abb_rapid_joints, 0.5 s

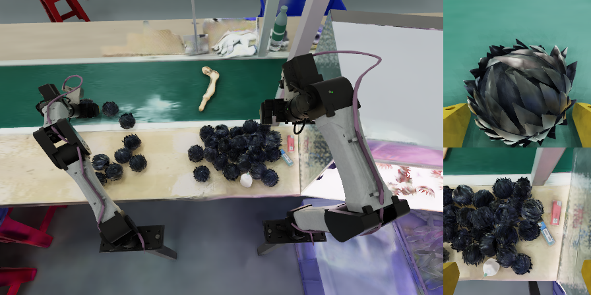R joints 16 77 97 -83 7 14, 273 -220 320, 49 1 -87, 0 -100 -1, 94. L joints 32 154 131 -33 21 26, 566 569 19, 63 -1 -78, -1 -100 1, 83. Camera -129 -18 865, 49 -2 -87, -5 -100 0
T_ROB_R: MoveAbsJ [16.4,76.8,97.4,-82.5,7.2,14.4], vmax, fine, tool0;
T_ROB_R: g_MoveTo 94.4;
T_ROB_L: MoveAbsJ [32.3,153.7,130.7,-33.0,20.6,26.2], vmax, fine, tool0;
T_ROB_L: g_MoveTo 83.4;

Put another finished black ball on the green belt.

T_ROB_L: MoveAbsJ [32.4,153.8,131.1,-32.8,20.7,26.1], vmax, fine, tool0;
T_ROB_L: g_MoveTo 83.8;
